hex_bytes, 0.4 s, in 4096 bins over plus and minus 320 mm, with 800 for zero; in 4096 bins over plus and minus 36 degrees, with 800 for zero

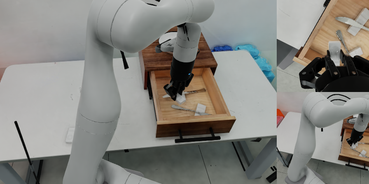R 155 691 620, 1 100 1, 78 -2 62, 30. Camera 858, 0 73 68, 100 0 0

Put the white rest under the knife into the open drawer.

7A880880A82B7F488EFFF
